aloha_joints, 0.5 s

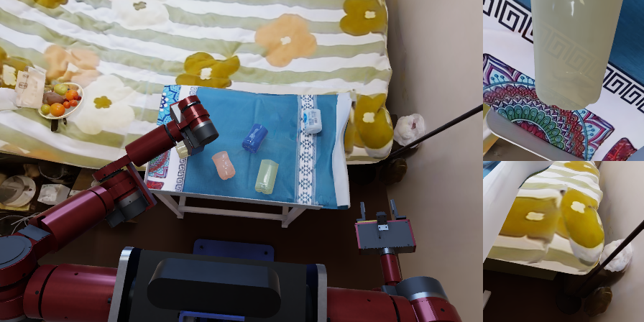R joints 53 -91 79 115 -49 -14 -155, 293 -441 126, 93 -1 -36, 11 -95 31, 78. L joints -134 -112 142 -57 -16 108 1, 467 180 104, 2 18 -98, -83 -54 -11, 78. Camera 69 -25 1154, 31 1 -95, 8 -100 1
[-2.342, -1.956, 2.482, -1.003, -0.284, 1.890, 0.025, 1.00, 0.921, -1.591, 1.373, 2.016, -0.862, -0.250, -2.699, 0.99]

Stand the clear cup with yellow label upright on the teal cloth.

[-2.366, -2.012, 2.510, -0.876, -0.280, 1.803, 0.079, 0.98, 0.921, -1.591, 1.373, 2.016, -0.862, -0.250, -2.699, 0.99]
